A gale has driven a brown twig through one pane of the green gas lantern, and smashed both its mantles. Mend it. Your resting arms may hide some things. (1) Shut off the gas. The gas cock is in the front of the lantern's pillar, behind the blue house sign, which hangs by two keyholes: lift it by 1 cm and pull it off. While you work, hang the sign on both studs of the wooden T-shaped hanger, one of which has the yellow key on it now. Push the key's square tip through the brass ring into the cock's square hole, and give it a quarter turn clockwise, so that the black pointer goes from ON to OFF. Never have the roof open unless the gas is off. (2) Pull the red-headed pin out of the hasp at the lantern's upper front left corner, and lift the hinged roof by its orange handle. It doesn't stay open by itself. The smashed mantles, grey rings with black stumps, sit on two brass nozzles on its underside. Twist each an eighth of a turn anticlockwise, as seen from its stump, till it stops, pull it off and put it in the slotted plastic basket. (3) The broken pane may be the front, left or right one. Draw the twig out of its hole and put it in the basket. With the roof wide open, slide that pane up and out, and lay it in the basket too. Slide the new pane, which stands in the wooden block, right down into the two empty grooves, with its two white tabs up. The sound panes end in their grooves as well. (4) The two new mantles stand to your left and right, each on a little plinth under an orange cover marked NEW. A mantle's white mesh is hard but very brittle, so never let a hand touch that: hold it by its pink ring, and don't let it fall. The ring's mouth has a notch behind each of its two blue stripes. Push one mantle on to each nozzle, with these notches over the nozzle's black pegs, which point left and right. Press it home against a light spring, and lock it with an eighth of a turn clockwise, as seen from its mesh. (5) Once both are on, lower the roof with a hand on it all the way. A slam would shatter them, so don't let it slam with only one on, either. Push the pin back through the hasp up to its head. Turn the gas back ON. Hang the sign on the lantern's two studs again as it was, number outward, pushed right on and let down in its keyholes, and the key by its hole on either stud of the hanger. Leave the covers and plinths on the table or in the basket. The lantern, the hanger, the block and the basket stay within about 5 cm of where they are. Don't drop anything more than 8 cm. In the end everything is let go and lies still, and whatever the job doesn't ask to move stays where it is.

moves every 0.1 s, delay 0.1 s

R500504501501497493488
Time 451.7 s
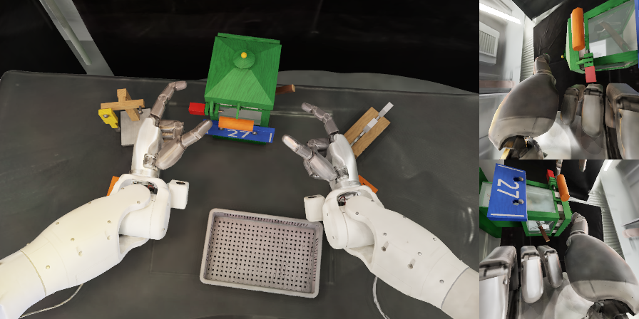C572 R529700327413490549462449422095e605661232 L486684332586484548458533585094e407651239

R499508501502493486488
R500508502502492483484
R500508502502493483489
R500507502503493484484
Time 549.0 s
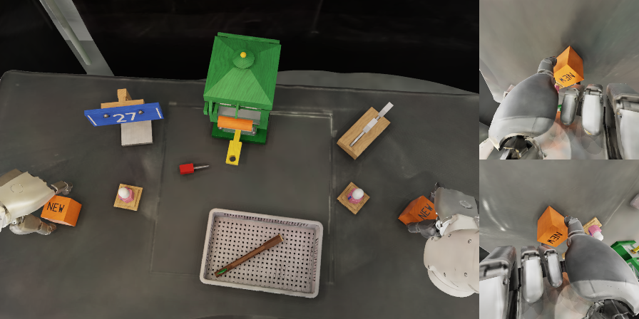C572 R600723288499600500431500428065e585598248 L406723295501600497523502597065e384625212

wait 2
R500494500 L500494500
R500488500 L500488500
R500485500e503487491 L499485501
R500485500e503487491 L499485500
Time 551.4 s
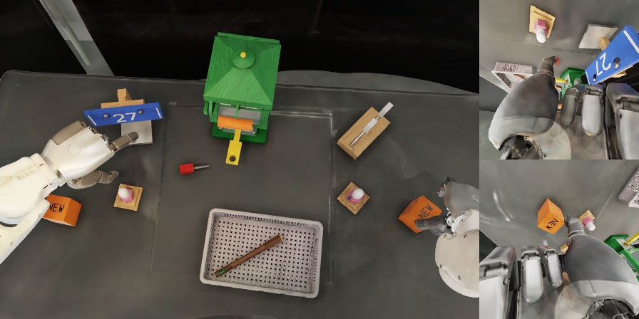C572 R600712288499600500431500428065e585589243 L448704319525591532548460578065e390635223

L586477510517509474500e525546516
L571476505515505473500e525546508
L554476502512502474500e525544501
L538479500510499477500e523540496
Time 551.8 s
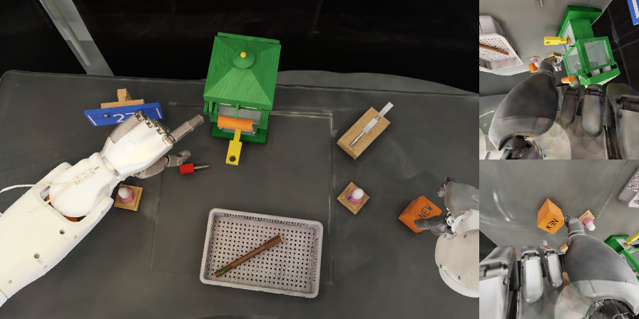C572 R600712288499600500431500428065e585589243 L481693325559565548533426558065e400652229

L524483499508497481500e519533493
L513488499505497485500e515524493
L506494500503498491500e509514496
L502499500501499497500e503505498
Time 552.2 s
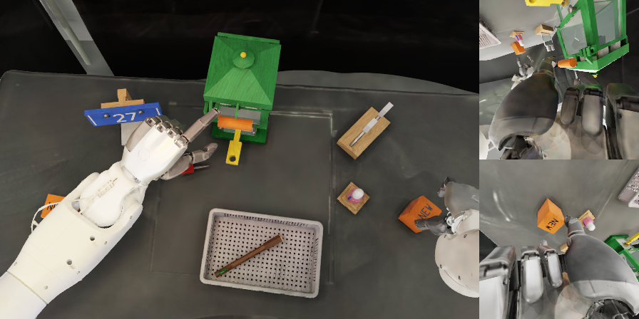C572 R600712288499600500431500428065e585589243 L490686325571542556511414550065e407665227

hold
hold
hold
hold
L504502503500500500476
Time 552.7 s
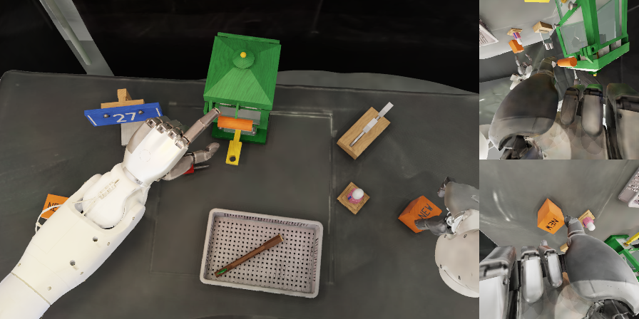C572 R600712288499600500431500428065e585589243 L490686325572541557510414550065e408666227

L508504506500500500476
L510504507500500499485
L510504507
L510504507
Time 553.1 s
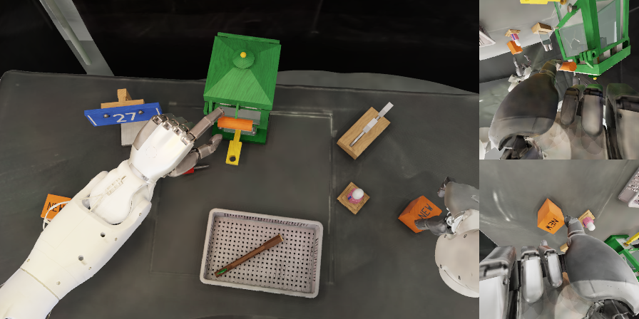C572 R600712288499600500431500428065e585589243 L493688328571541557509414550040e411667229

L510504507e514509503
L506502504500500500463e509507500
L503501500500500500462
L500501500500500500485
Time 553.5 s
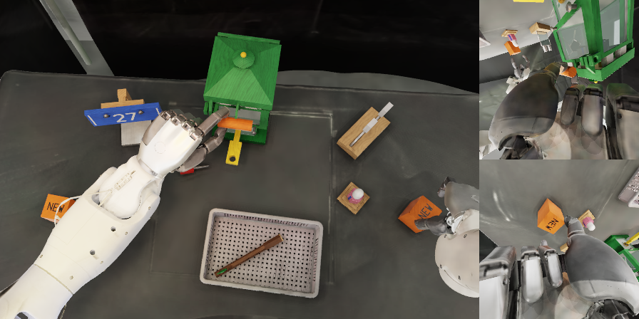C572 R600712288499600500431500428065e585589243 L496689330572540557509414550018e415670230

L500500500500500500485
L501500500500500500485
L500494500
L500488500
L500485500
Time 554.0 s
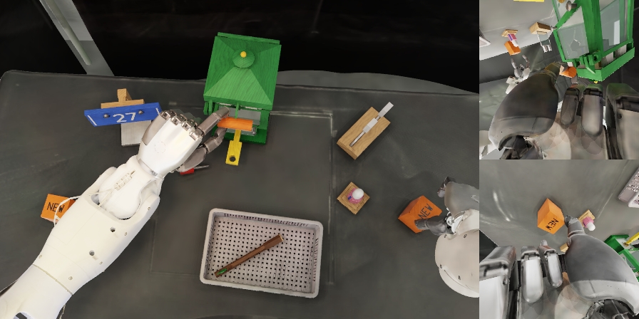C572 R600712288499600500431500428065e585589243 L496688330571541557509414550018e414669230

L500485500
L500484500
L500484500
L500484500
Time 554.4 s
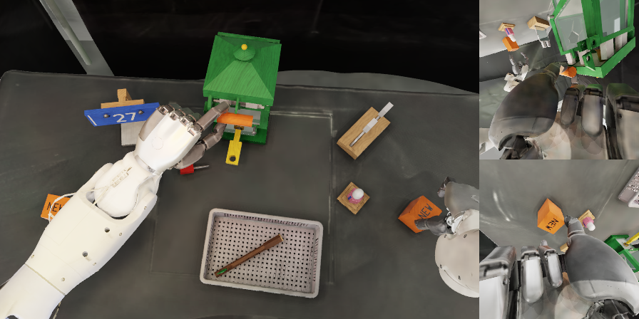C572 R600712288499600500431500428065e585589243 L496682329571541557509414550018e412667230

L500486500
L501487502
L501486503
L501485504
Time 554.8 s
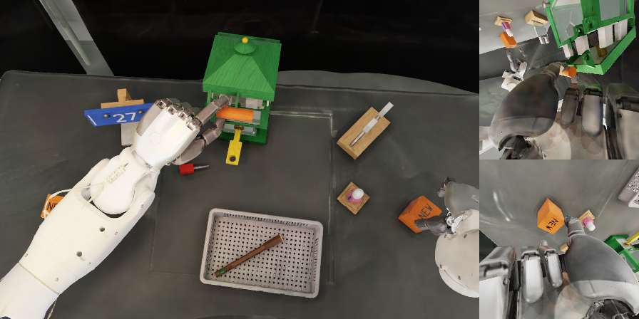C572 R600712288499600500431500428065e585589243 L496676330571541557509414550018e411666230

L501485504
L501485504
L501485503
L501485503
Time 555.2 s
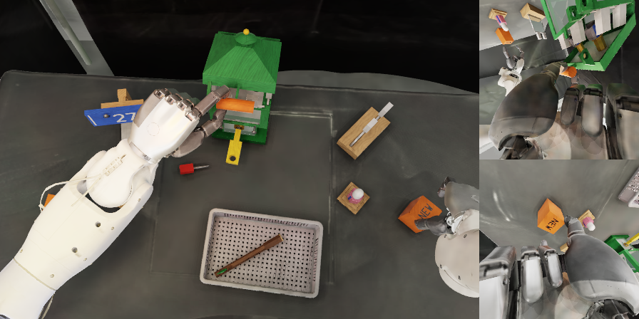C572 R600712288499600500431500428065e585589243 L496670331571541557509414550018e410664232

L501487503
L501488505
L501488507
L501487507
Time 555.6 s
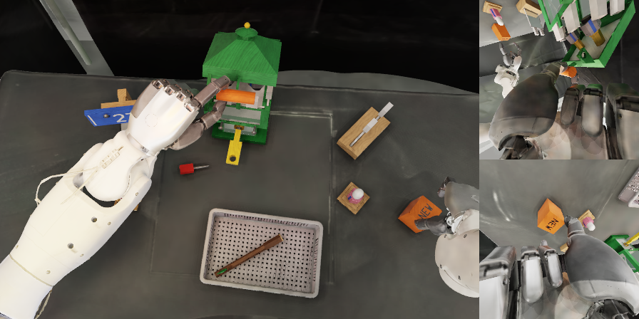C572 R600712288499600500431500428065e585589243 L496665333571540557509414550018e410662233

L501487507
L501487507
L502487508
L502488508
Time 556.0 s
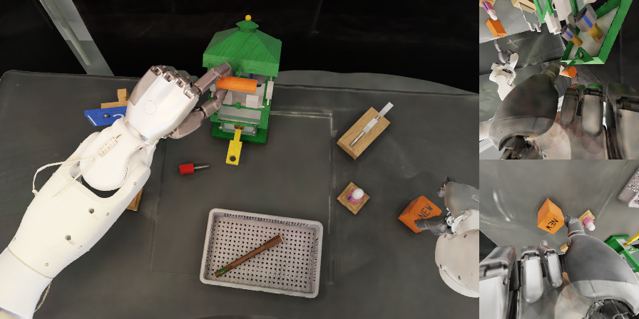C572 R600712288499600500431500428065e585589243 L497660336572540557509414550018e411661235

L501489506
L501490507
L502491510
L502491511
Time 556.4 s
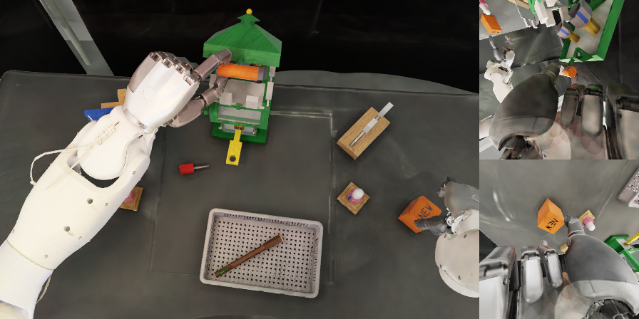C572 R600712288499600500431500428065e585589243 L497655339572540557509414549018e412659238

L502491510
L502491510
L502491510
L502491510
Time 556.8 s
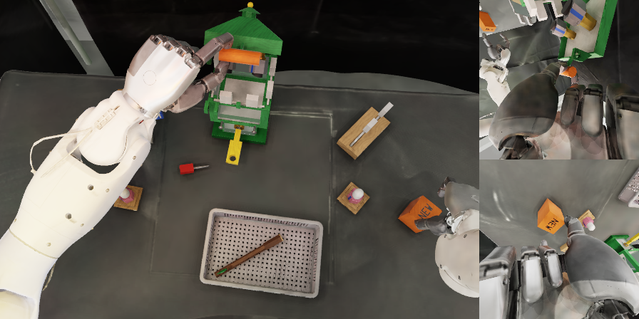C572 R600712288499600500431500428065e585589243 L498651343572540557509413549018e415658241

L502492509
L502494509
L502496509
L502497509
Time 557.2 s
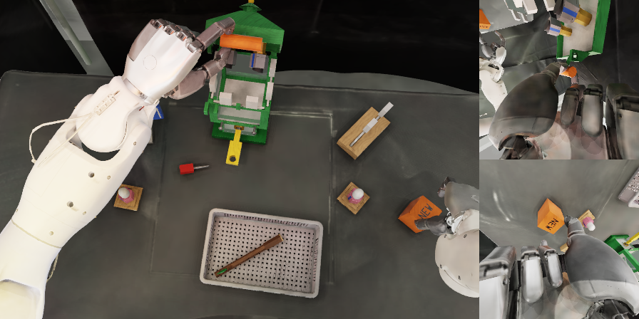C572 R600712288499600500431500428065e585589243 L498647347572540557509413549018e417656244

L502498508
L501498507
L501499506
L501500506
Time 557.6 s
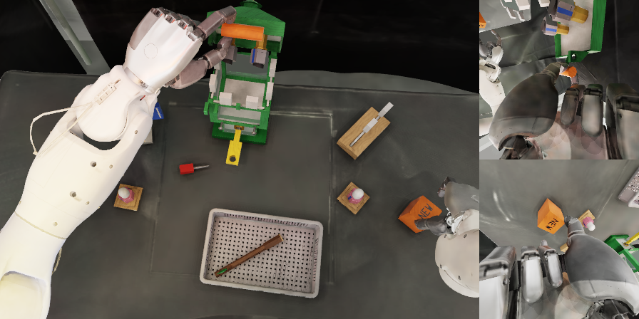C572 R600712288499600500431500428065e585589243 L499645350572539557509413549018e420655246

L501500505
L501500505
L501500504
L501501504
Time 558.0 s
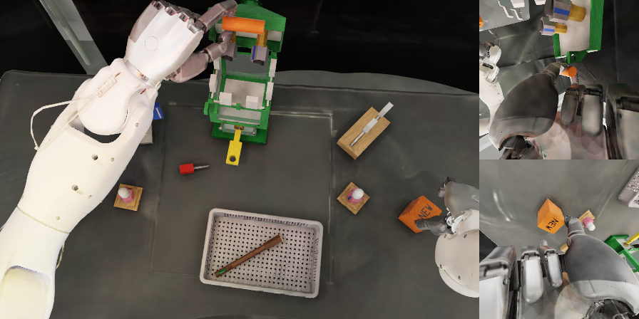C572 R600712288499600500431500428065e585589243 L499644352572539557508413549018e421654247

L501501504
L501501503
L501501503
L501501503
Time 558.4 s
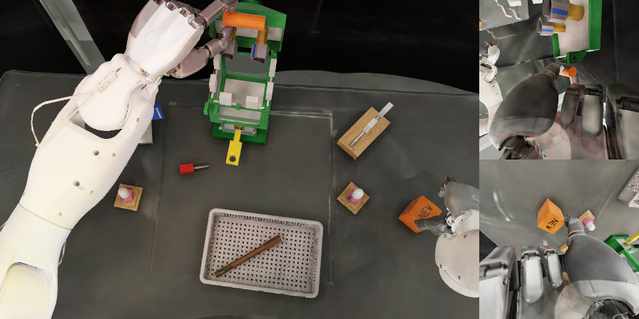C572 R600712288499600500431500428065e585589243 L500643354572539557508413549018e423653248

L501501503
L501501503
L501501503
L501501503
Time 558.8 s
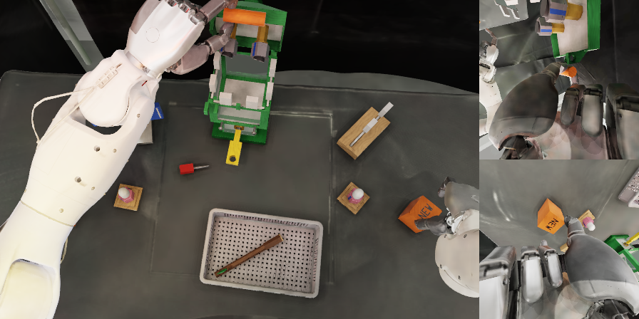C572 R600712288499600500431500428065e585589243 L500643355572540557508413549018e424653249

L501501503
L501500503
hold
hold
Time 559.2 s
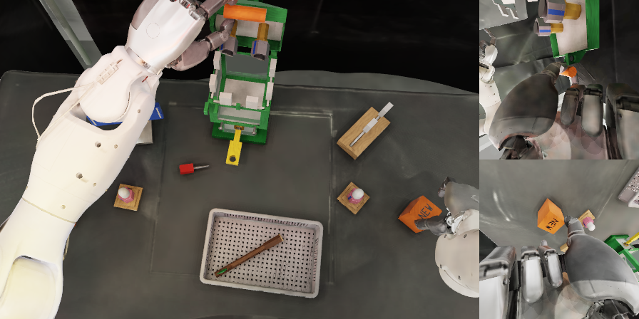C572 R600712288499600500431500428065e585589242 L500642356572540557508413549018e425652250

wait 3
R494501501500501504500e506501498
R476502505500504513500e518502492
R455498512500508524500e531505485
R438486520501509532500e540508478
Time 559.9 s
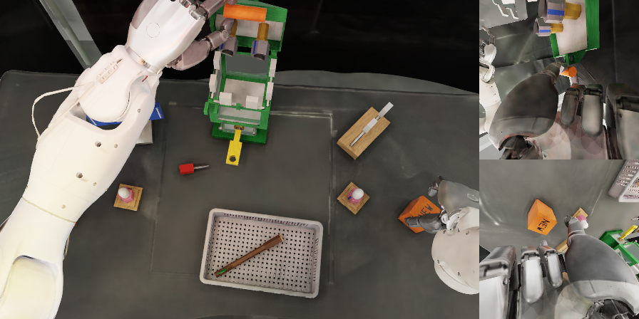C572 R593712289485599500428489431065e590590240 L500642356572540557509413549018e425652250

R431469528503508537500e545512472
R435452532505507539500e544516469
R447441531506505536500e538517470
R462443524506503529500e528515475
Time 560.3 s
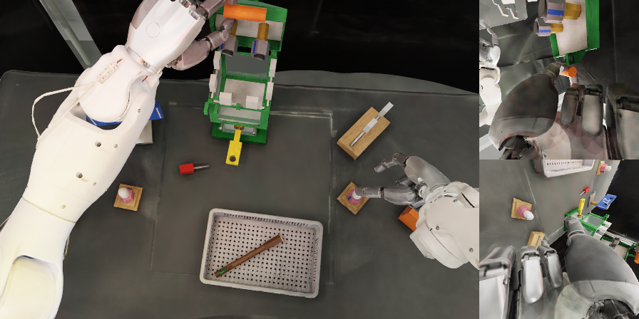C572 R565698301437577507437455437065e607594230 L500642356572540557509413549018e425652250

R480461515504502518500e517510484
R494484506502501507500e507505494
R499497501
hold
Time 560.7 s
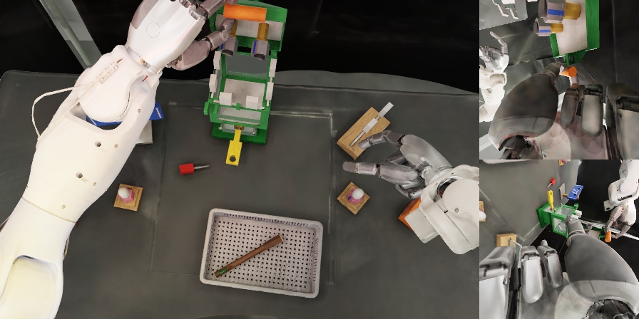C572 R557685306422561512446445436065e614598224 L500642356572540557509413549018e425652250

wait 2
R499500500e500501501
R495500502499501502500e499502503
R490500504498502504500e498504506
R486501506496503506500e497505509
R481501507495504508500e496507511
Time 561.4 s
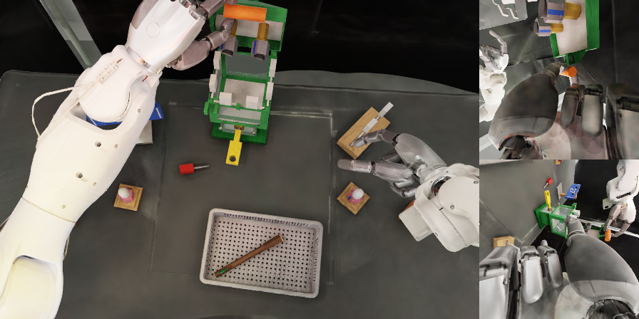C572 R554685307420558513448441439065e613599225 L500642356572540557509413549018e425652250

R475501507494505509500e495510513
R471501508492506511500e495512515
R467501508491507513500e494514517
R463502507489508515500e493517518
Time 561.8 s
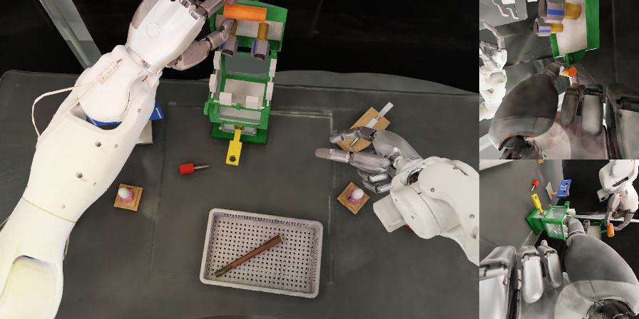C572 R542684310413546515453428450065e611604231 L500642356572540557509413549018e425652250

R459502506487508517500e492520519
R456501505485508519500e491523519
R454500503483509521500e491526518
R453498501481509522500e491528517
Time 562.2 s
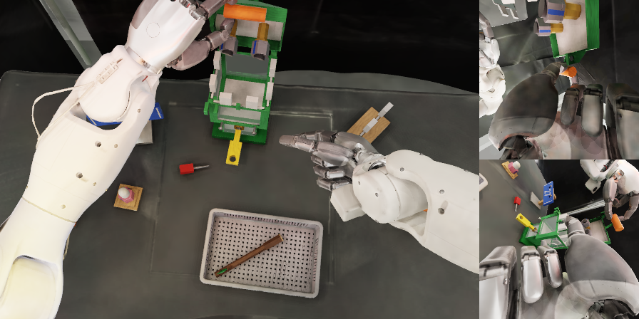C572 R524684313405525519470409472065e608613239 L500642356572540557509413549018e425652250

R453497500479509523500e490531515
R454495499477509525500e489533513
R456492498475509526500e489535511
R459489499474508527500e489537508
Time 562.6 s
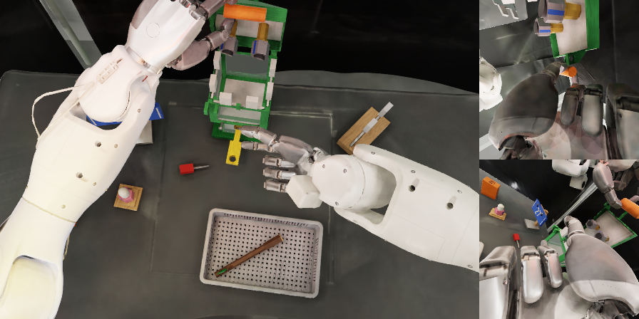C572 R504680313404498530504400506066e603626245 L500642356572540557509413549018e425652250

R464488500472508528500e489538505
R470486502471508529500e489538502
R476484504471508530500e489538499
R484484507471508531500e490538496
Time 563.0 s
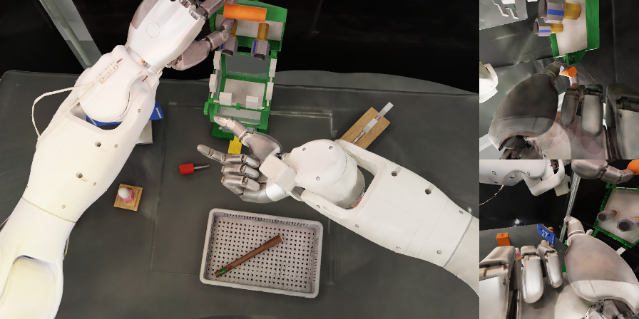C572 R490673314416475547547422542066e599642246 L500642356572540557509413549018e425652250

R491485510471508531500e490537493
R499486513472507530500e490536491
R507488515474507530500e491534489
R514492517475508529500e492532487
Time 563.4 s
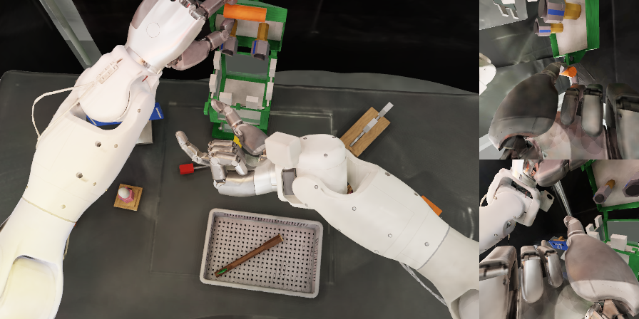C572 R488665320437466569577473557066e595657243 L500642356572540557509413549018e425652250

R519496518477507528500e492529486
R523500518479507527500e492527485
R527503518481507525500e493524485
R528506516483507522500e494520485
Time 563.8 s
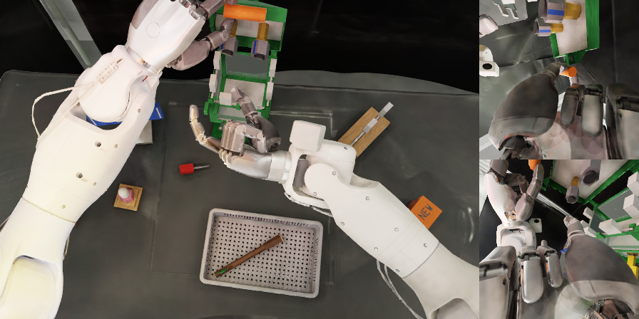C572 R497664328459471586584526548066e591669237 L500642356572540557509413549018e425652250

R527508514486507519500e495517486
R525508511489506516500e496514488
R521507508491504513500e497511490
R516506506493503510500e497508493
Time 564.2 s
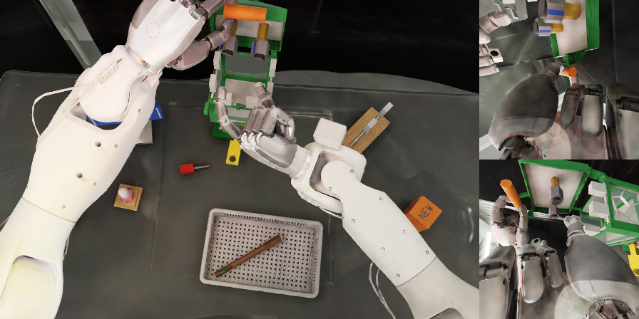C572 R508666334473479594577553534066e590675232 L500642356572540557509413549018e425652250

R509504503496502506500e498505496
R503502501e499502499
hold
hold
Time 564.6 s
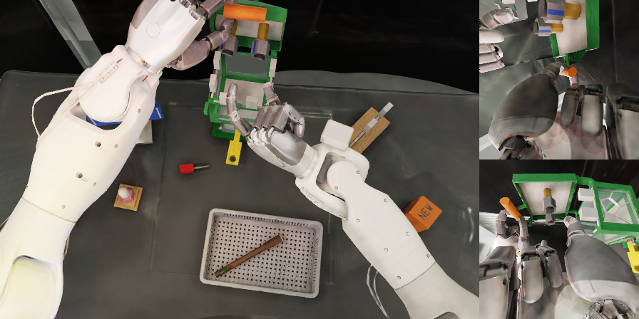C572 R512668336478483596573562528066e589677230 L500642356572540557509414549018e425652250

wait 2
R501499506500500500474
R502498512501500500474
R502497514501500500489
R501497513e486504505
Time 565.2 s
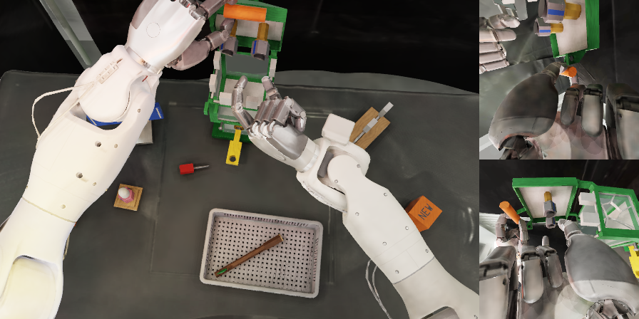C572 R513668339478483596573562528039e587677232 L500642356572540557509414549018e425652250

R501497513e484505504
R501499513
R501498511
R501498511
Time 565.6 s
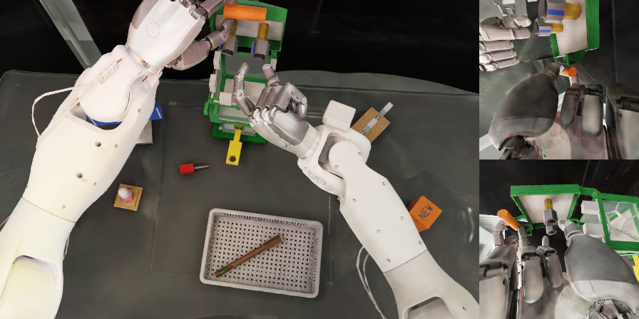C572 R513667344478483596573562528039e582677235 L500642356572540557509414549018e425652250

R502498512
R501497509e489501504
R501497509e488501504
R501499511
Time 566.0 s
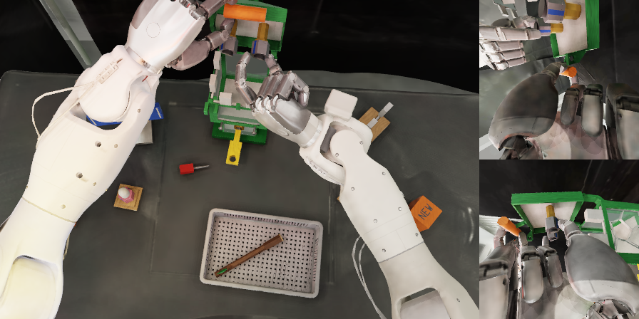C572 R514666348478482596573562529039e579676237 L500642356572540557509414549018e425652250

R502497510
R500498505500500500471
R499500501500500500471
R500500500500500500486
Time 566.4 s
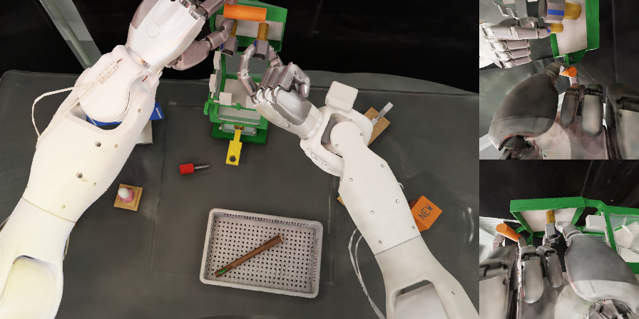C572 R515665352478483596573562528027e577675239 L500642356572540557509414549018e425652250

R500500500500500500486
R500500500500500500486
R500500500499502492490
R500500500498503484490
R500500500497503482490
R500499500497503483490
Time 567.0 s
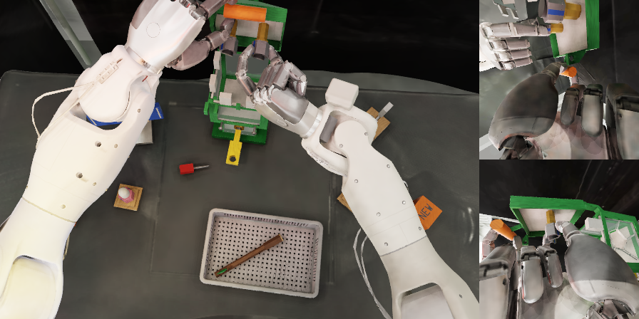C572 R514665352478488597582551525027e579674239 L500642356572540557509414549018e425652250

R501499500497504482490
R501499500497504482490
R500499500497503482490
R500499500497503482490
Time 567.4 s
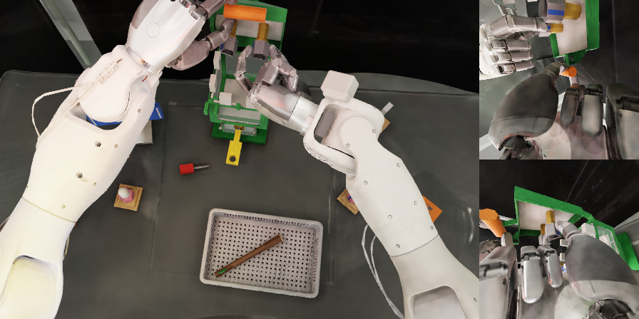C572 R514665352481498598594528518027e583671240 L500642356572540557509414549018e425652250

R500499500498504482490
R500499500498504482490
R501499500497504482490
R501499500497504483490
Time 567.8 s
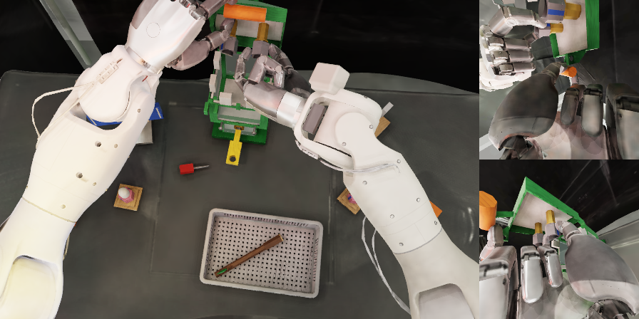C572 R513664352487506599599502513027e584668243 L500642356572540557509414549018e425652250

R500499501498502490490
hold
R500501496
R499502492
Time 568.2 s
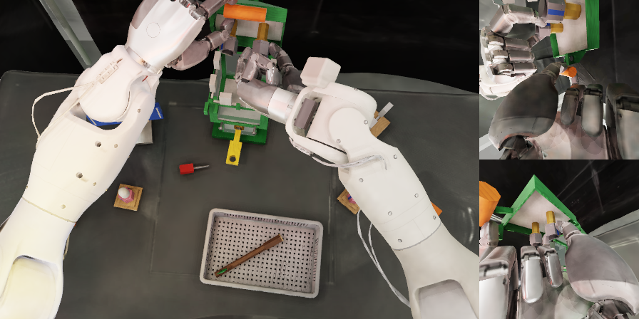C572 R513664352490510599599491511027e583665244 L500642356572540557509414549018e425652250

R499502492
R500501495e509495499
R500501496e510493500
R501500495
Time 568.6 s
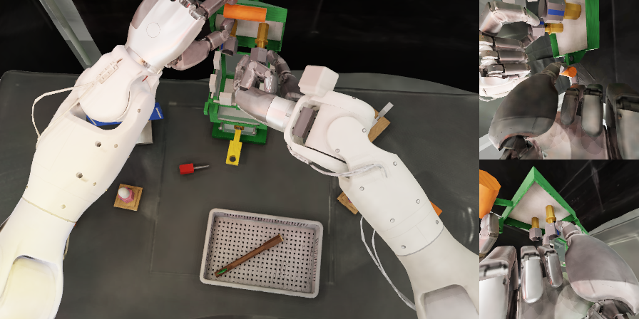C572 R512665349490510599599491511027e586665243 L500642356572540557509414549018e425652250

R500502494
R500502495
R500502496
R500501497
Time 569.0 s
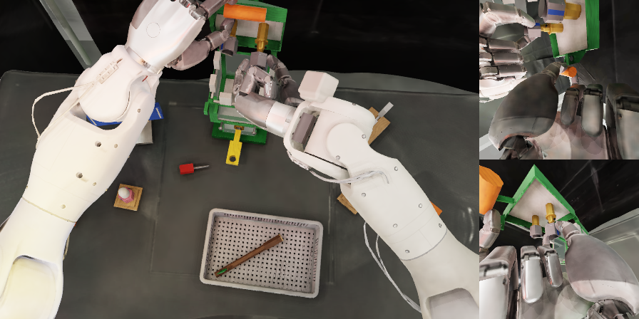C572 R512665347490509599599491511027e588665243 L500642356572540557509414549018e425652250

R500496496e507494500
R500491494e509491501
R501490495
R500496498
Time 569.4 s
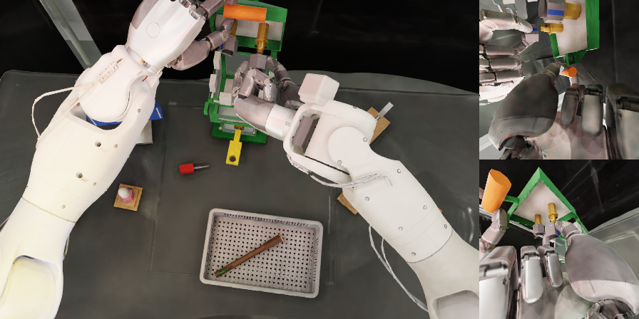C572 R512663345490510599599491511027e590663243 L500642356572540557509414549018e425652250

hold
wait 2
R497499499501499500490e500500500
R486499495501496500490e499498502
R471499488502492499490e496494506
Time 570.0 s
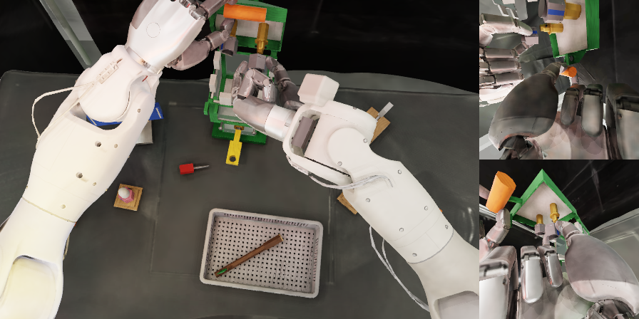C572 R510662344489509599599490512027e590662243 L500642356572540557509414549018e425652250

R458498482503487498490e494491509
R448499476503483497490e491488512
R442502468503481496490e489484514
R439506460503479494490e488481515
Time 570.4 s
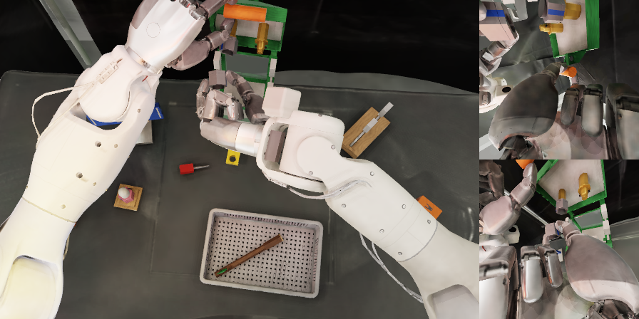C572 R491662335469506595594486531027e587658247 L500642356572540557509414549018e425652250

R439512454502476493490e487478515
R443519448501475492490e486476515
R452526445501475490490e486473514
R463532443500475488490e485471513
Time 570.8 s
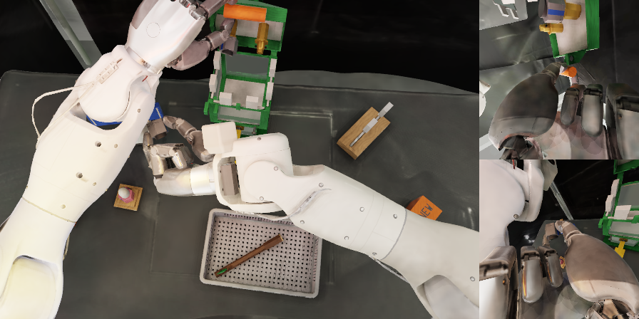C572 R467669314439509579575475561027e581649253 L500642356572540557509414549018e425652250

R476539445498477486490e485470512
R489544449497479485490e485468510
R503546455496480484490e485467508
R517546462495483482490e486467506
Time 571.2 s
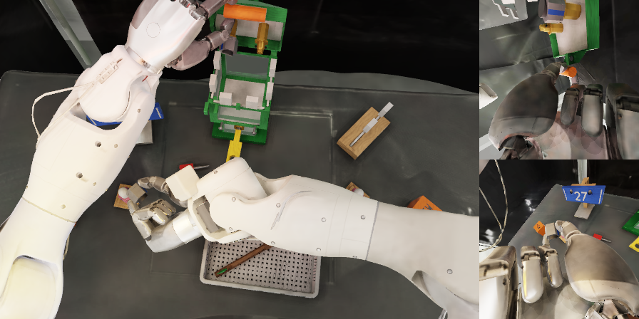C572 R459687291420527554544466583027e575636258 L500642356572540557509414549018e425652250

R528544471495487481490e487468504
R536540479495489482490e488470502
R542534487495492483490e489471500
R545527493496495483490e490473499
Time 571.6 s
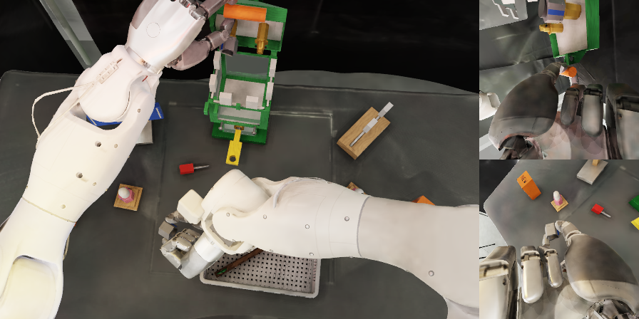C572 R471706279422552535518464592027e569623259 L500642356572540557509414549018e425652250

R544521497497497484490e491476498
R540516501497499487490e492480498
R534510502497500490490e494484497
R526506502498500492490e496488498
